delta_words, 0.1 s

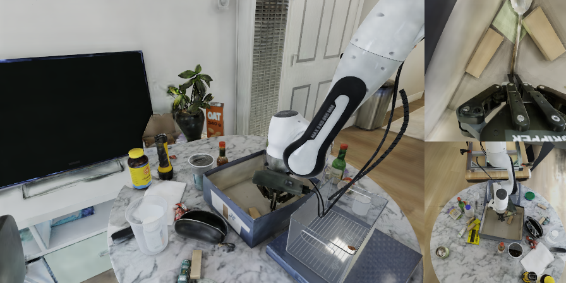R 205 569 613, 0 100 0, -89 0 45, 7. Camera 587, -1 45 89, 100 2 0

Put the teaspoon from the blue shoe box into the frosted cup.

R left 5 up 21 away 2 tipaway 0 close 7
